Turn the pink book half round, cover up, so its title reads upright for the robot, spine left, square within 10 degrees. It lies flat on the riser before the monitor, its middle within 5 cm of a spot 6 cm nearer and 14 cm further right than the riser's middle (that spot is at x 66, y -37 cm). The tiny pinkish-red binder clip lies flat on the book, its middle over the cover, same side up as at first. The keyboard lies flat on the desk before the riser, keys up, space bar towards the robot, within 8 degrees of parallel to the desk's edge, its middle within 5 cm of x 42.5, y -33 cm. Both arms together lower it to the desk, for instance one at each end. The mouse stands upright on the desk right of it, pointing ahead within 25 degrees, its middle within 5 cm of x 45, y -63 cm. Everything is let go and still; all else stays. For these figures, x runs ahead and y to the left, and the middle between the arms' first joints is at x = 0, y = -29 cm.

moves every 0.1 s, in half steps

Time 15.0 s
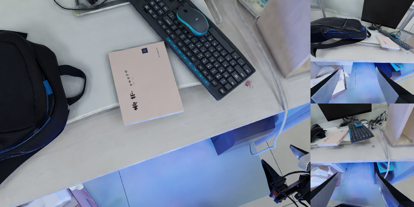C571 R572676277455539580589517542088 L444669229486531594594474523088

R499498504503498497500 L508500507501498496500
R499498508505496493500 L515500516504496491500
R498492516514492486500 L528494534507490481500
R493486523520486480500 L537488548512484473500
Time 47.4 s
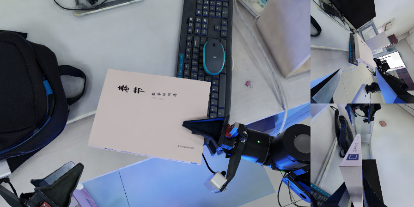C571 R511633283405504530497400503020 L462633264560517579545412485085

R500478504504502506490 L496510494500498506500
R501480503504502506490 L499510497
R501480503504502506490 L501510498
R501478503504500506490 L501510498
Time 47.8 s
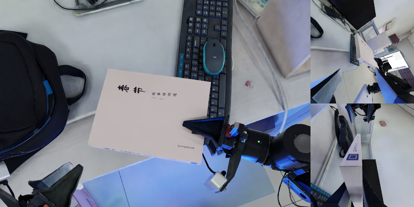C571 R511633283405504530497400503020 L462633264558517579547413485085

R501480503504500506490 L501510498
R501480503505502504490 L501508498
R501478503505502504490 L501508498
R501480503504502506490 L501508498
R501478503506500507490 L501508498
R501478503506500507490 L501508498
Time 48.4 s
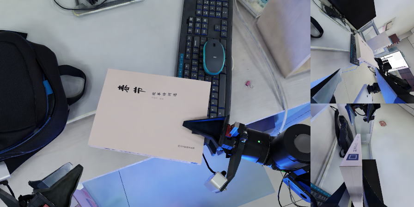C571 R511633283405504530497400503020 L462633264558518579547413485085

R500480504506502507490 L501508498
R501480503504500506490 L503506499
R501480503505500504490 L503504499
R501482503505500504490
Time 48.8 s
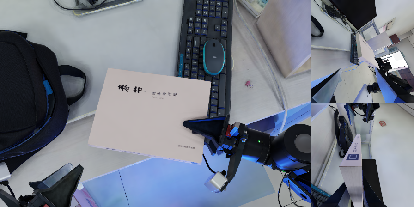C571 R511633283405504530497400503020 L462634264558518579547413486085

R499482502505500504490
R499480502506500507490
R501482503504502506490
R498482510505506504490 L503502499500500504500
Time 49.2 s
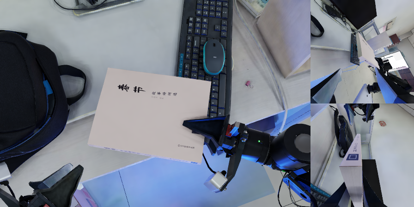C571 R511633283405504530497400503020 L462634264559518579547413486085

R496484518505510504490 L503504499503500510500
R488488538505520504490 L503506497507500520500
R482490553505530504490 L503508497513500528500
R480486569505538504490 L506510496516498536500
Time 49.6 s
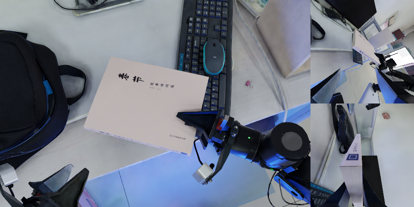C571 R508635290409506541495400505020 L463635263557522579557420481085

R480482576507544505490 L506512496517498541500
R479482578507546505490 L506512496519498541500
R479482578507544505490 L503514497518498543500
R479484578507544505490 L503514497518498543500
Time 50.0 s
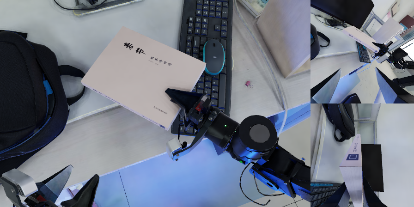C571 R503638303424509564493400506020 L465638262550527582576440473085

R479484580507544505490 L503512497519498541500
R489478551506530507490 L501508498511498528500
R490482550504526506490 L500506500512498526500
R481488561500528504490 L503508499513498528500
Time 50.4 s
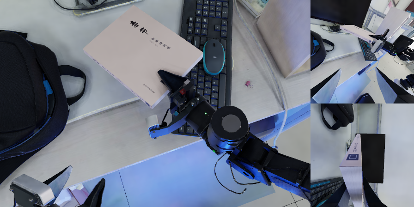C571 R500639314438509578493400506020 L466640261545530584585458469085

R481494557499526504490 L503506499512498526500
R486502559495528502490 L500502500514496526500
R482502564495530502490 L500502500515498529500
R483500562497528503490 L500502500515498527500
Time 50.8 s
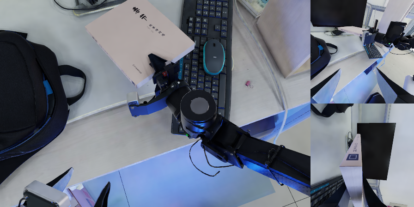C571 R495643326451515586491401512020 L467642260540532586591475467085

R484504565495530502490 L500502500515498529500
R483506568493530502490 L502502501517498530500
R487506563493530502490 L502502501515498527500
R488516560491528501490 L502502501516498532500
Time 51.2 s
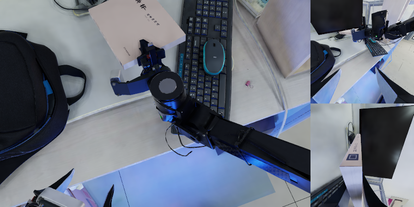C571 R490648337466521592491402519020 L468644259535532588594494465085

R489522562489528500490 L502502501518498537500
R498514544492522499490 L499498502514498526500
R506522530490516498490 L501500503513498528500
R505528526485514499490 L505500504514500535500
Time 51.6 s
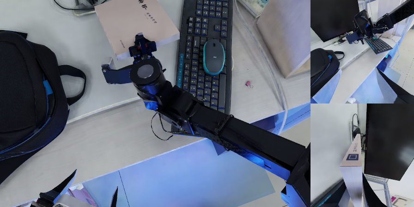C571 R488655344476530592489405528020 L470645259530531590592515464085

R504536523485512501490 L509504505514502542500
R507544515487510500490 L507502509514502542500
R507538509491508501490 L509504510512504543500
R506526507495506502490 L511504511512504543500
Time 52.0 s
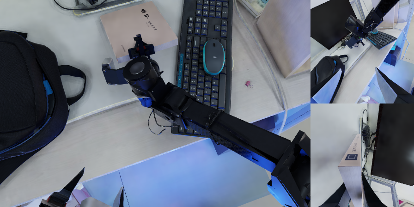C571 R488664346480538590489408536020 L473647260526533591583541462085

R506512507499504504490 L511504511512504543500
R507516505 L509502510514504544500
R507516505496504500507 L509502510513506545500
R506516502494502500500 L511502511511506545500
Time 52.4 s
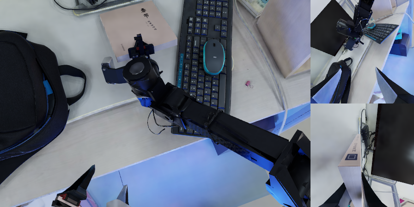C571 R487665347480537591491407536020 L476649261521534591565565460085

R507520503492502499515 L511502511512504543500
R506524500488502498514 L511500511512504543500
R508526501487502495530 L510500512514504544500
R509524504484504496523 L511502511512504543500
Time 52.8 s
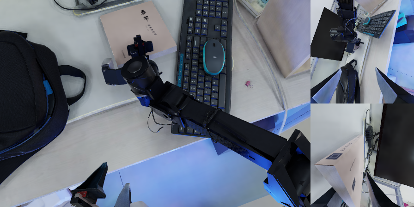C571 R487668346480543588490410541049 L479651262517535592542582462085

R508530501479504494532 L509500510512504541500
R511538498475502493521 L509500510512504541500
R516540487475502493521 L511502511512504543500
R517536477478502492512 L511502511514504544500
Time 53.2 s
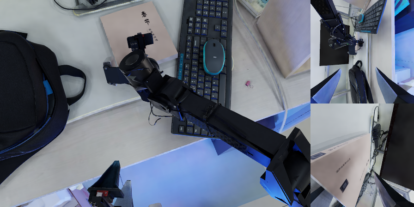C571 R488673346482554582488416552083 L482653263512533593516592465085

R519520462485502494507 L509500510513504539500
R521506450491502496500 L508498507512504537500
R522476442 L506496507509502527500
R523452445 L502496505506500517500
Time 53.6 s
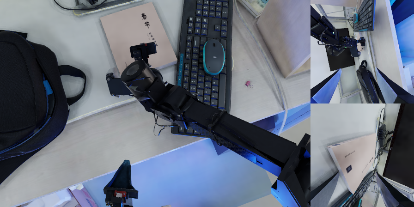C571 R490671337481558579487418556087 L484654264510531595495595469085

R522462465 L499496504504498508500
R534468472496506499500 L499494504
R544472468490508498500 L499494504
R542466469489506500500 L497494503
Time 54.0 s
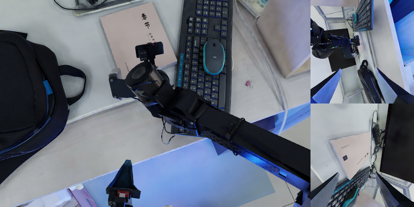C571 R494661332481557580491418557087 L484654264509531595492595470085

R549468467486510508494 L497492503
R561482463478512513494 L497492503
R551496472479510509500 L497494503
R555494474480512514494 L497494503
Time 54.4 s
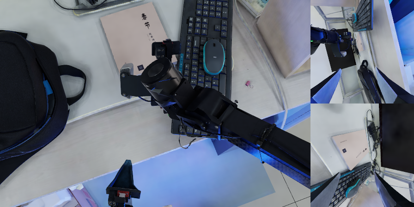C571 R501653327478561577503422563081 L484654264509531595492595470085

R569498470474516518494 L499492504
R557502474478512513500 L499492504
R558500477477514515493 L497492503
R570508473472516517494 L497492503
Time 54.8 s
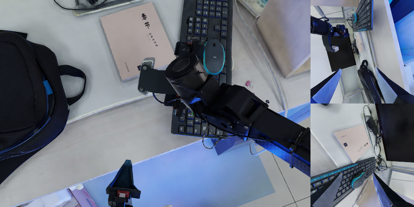C571 R511650323476566571518431570072 L484654264509531595492595470085

R558510477476512512500 L497494503
R563514487477514511492 L497492503
R571528486470516510492 L497492503
R568528485473514509500 L497494503
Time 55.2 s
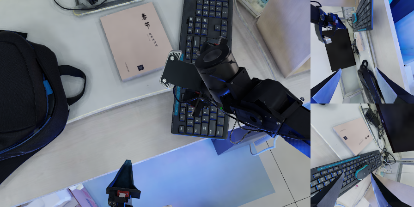C571 R522649322474571565532443575064 L484654264509531595492595470085

R572528491474516507492 L497492503
R574536491471514508493 L499492504
R572538491471514508500 L497494503
R576536492471516508492 L497494503
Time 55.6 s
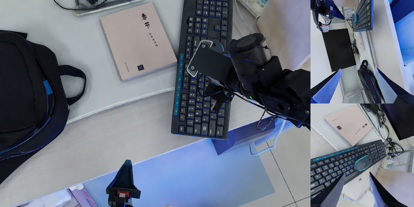C571 R535652324474577559544455578055 L484654264509531595492595470085

R576534490469516510492 L497492503
R569534487469514510495 L497492503
R571538488469514510493 L499492504
R575544488469514510493 L497494503
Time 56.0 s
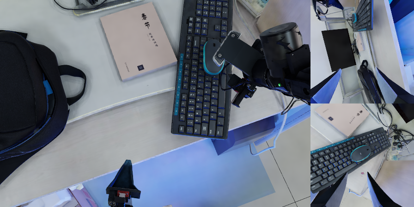C571 R547655325473582550555470578045 L484654264509531595492595470085

R565540486471512508500 L497492503
R559550490474512507494 L497492503
R554562493474512505495 L497494503
R550568493474510505500 L497494503
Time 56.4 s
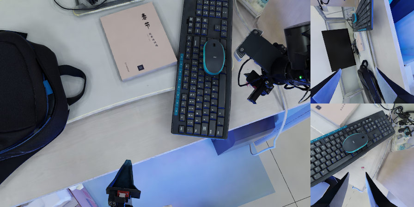C571 R558662326472586543563482576039 L484654264509531595492595470085

R540566496480508503500 L497492503
R529558496484506503500 L497492503
R522552493485502501500 L497494503
R518546492485502499500 L497492503
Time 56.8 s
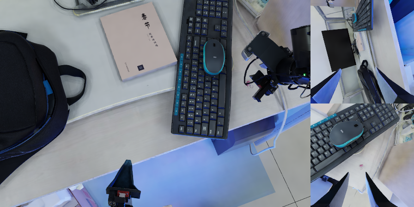C571 R563669328472587540567487573039 L484654264509531595492595470085

R515542489487502500500 L499492504
R514536486487502500500 L497494503
R512532485487500500495 L497492503
R511532487487500500495 L499492504
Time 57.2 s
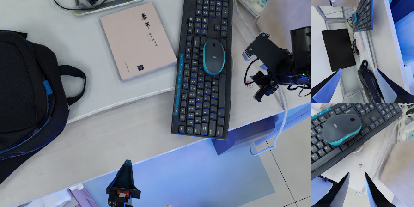C571 R565673329472588539568489573035 L484654264509531595492595470085

R512532485489500500500 L497494503
R510532485489500500500 L497492503
R510530485487500500500 L497492503
R506524485488500498500 L497494503
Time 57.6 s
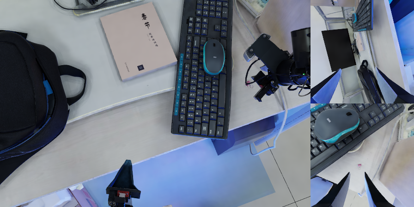C571 R566675330472588539568490572034 L484654264509531595492595470085

R504520482490500498500 L497492503
R504516482490500498500 L497492503
R506516483490500498500 L497492503
R507516481490500498500 L497492503
R507516481490500498500 L499494504
R505516481490500498500 L497494503
R505516481490500498500 L497492503
R505516481490500498500 L499492504
R507516481490500498500 L497492503
R507516481490500498500 L497492503
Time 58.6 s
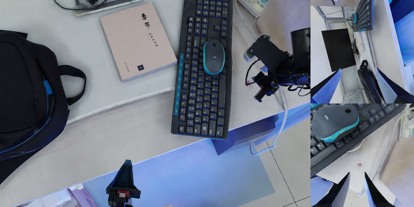C571 R566676329473588538568490572034 L484654264509531595492595470085

R504514484492500499500 L497492503
R503512486492500499500 L497492503
R503512486492500499500 L497492503
R503512486492500499500 L497492503
R502512488494500500500 L499492504
R502512488494500500500 L499494504
R502510490 L499496502
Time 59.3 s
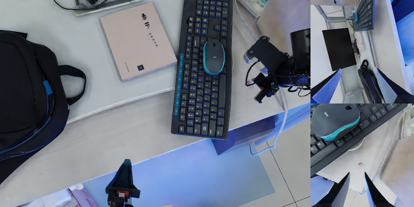C571 R567677329473589537568491573034 L484654265508530595492595470085

R502508490
R501508492
R501508492
R501506492
R501506492
R501508492
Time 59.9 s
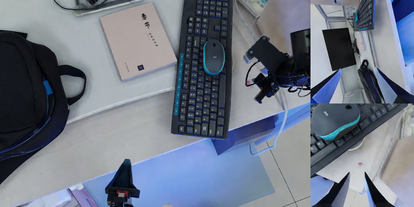C571 R567677328473589536568491573034 L484653265508530595493595470085

R501506492
R501506492
R501508492
R501508492
R503506493
R503506493
R501508492
R501506492
R501506492
R499506491
R499506491
R501506492
R503508493
R501508492
R501506492
R501506492
R500506494
R500506494
R500504494
R500504494
R500504494
R500504494
R500504494
R500504496
R500504496
R500504496
R501504496
R501504496
R501504496
R500504496
R499502497
R501502498
hold
R501516503496498500500
R500530506495496502500
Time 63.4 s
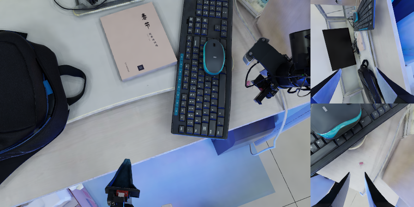C571 R567679328472590534568493573034 L484653265508530595493595471085

R501552513492492505500
R500564522491490507500
R501548515494492504500
R497540514497494503500
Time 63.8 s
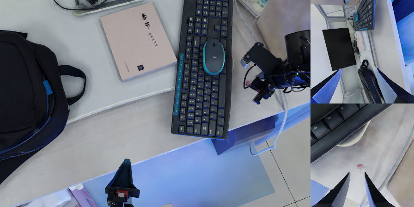C571 R568690330469591527565500576034 L484653265508530595493595471085

R494544515499494504500
R496548511497494503500
R498536506
R499522504
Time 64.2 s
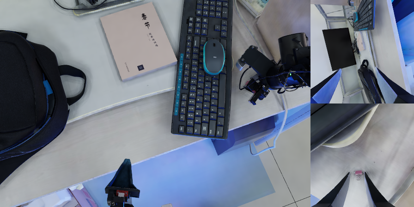C571 R567697332467591525563502578034 L484653265508530595493595471085

R499516504
R498510499
R499504497
R499504497500500500466
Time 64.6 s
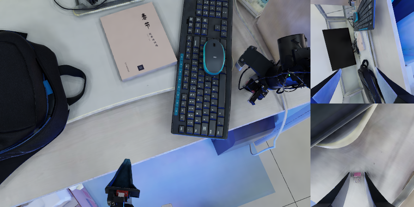C571 R567698333466590526563501578027 L484653265508530595493595471085

R501504496500500500466
R501504496498500499480
R502504494498500499487
R502504494498500499487
R502504494498500499487
R502496494
R503486493
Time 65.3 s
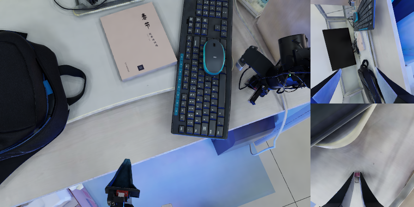C571 R567698332466590526563502578014 L484653265508530595493595471085

R503462486
R502438488
R500426489
R501430485
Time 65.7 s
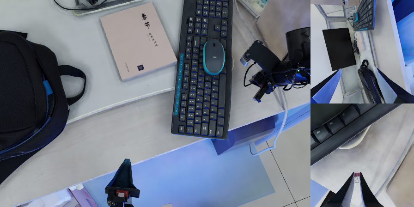C571 R567687331466590526563501577014 L484653265508530595493595471085

R499450485
R500466487
R499484491
R500492496
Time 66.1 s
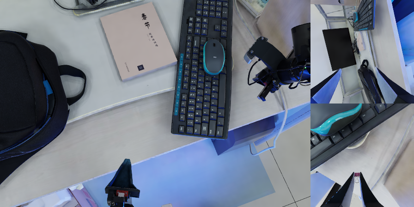C571 R567682329466590525563502578014 L484653265508530595493595471085

R498494499
R500494500
R500496500
R498496499
R500496500
R500496500
R500496500
R500496500
R500496500
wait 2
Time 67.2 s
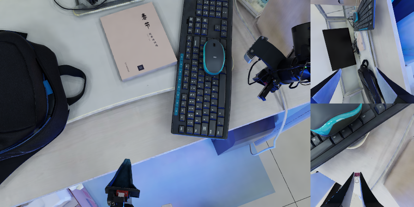C571 R567682329466591525563502578013 L484653265508530595493595471085

hold
R494486498501502498490
R490474498502504501490
R477452498503506503490
R470440499503510503490
